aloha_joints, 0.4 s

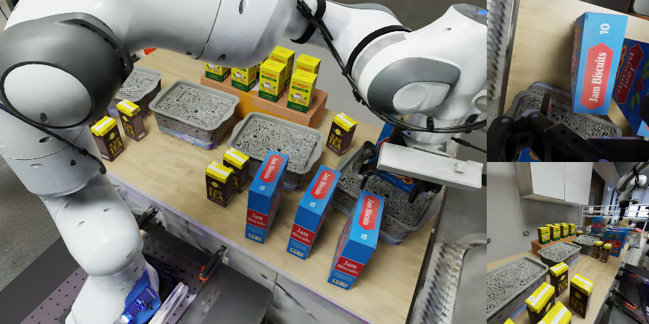R joints -20 -2 -31 -113 -3 111 -63, 337 -431 266, -3 1 -100, -21 98 1, 88. Camera -161 -398 790, 59 34 -73, 52 -85 2
[-0.353, -0.026, -0.539, -1.969, -0.048, 1.936, -1.095, 1.00]

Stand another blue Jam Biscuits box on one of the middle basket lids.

[-0.362, -0.084, -0.543, -2.100, -0.067, 2.036, -1.033, 1.00]
